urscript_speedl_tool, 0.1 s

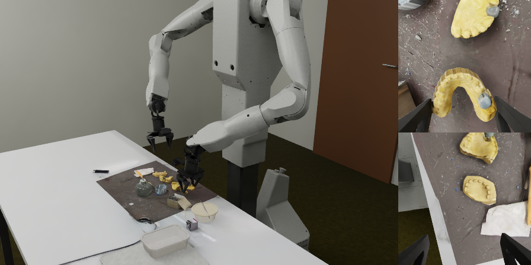R -184 783 1913, 11 96 -25, -90 0 -43, 74. L -47 860 1649, -13 98 12, 69 1 72, 63. Base. Head 0 57. Camera 901, 0 34 94, 100 0 0

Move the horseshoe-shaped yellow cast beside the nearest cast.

speedl(in_tool([0.000, 0.000, 0.000, 0.00, 0.00, 0.00]), a=5) # right
rq_move(44) # right
speedl(in_tool([-0.009, 0.001, 0.026, 0.00, 0.00, 0.00]), a=5) # left
rq_move(125) # left
set_base([0.000, 0.000, 0.00])
set_head([0.00, 0.00])
